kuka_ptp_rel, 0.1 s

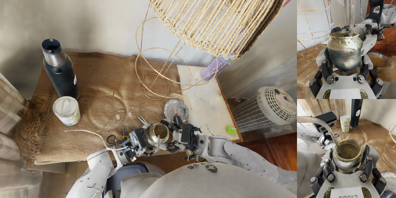R joints -105 -24 57 -137 -54 -8 7, 264 -19 166, 41 89 -21, 91 -42 1, 90. L joints 109 -70 -59 -100 95 -35 35, 261 -33 136, 33 -92 23, -94 -34 0, 91. Camera 149 197 701, 41 -32 -85, -14 -95 29

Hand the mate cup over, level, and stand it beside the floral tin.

R: PTP_REL {A1 -0.19, A2 0.07, A3 0.06, A4 0.04, A5 0.40, A6 -0.02, A7 -0.29}
R: GRIP(106.7)
L: PTP_REL {A1 0.00, A2 -0.02, A3 0.00, A4 -0.01, A5 -0.02, A6 0.03, A7 -0.06}
L: GRIP(49.7)
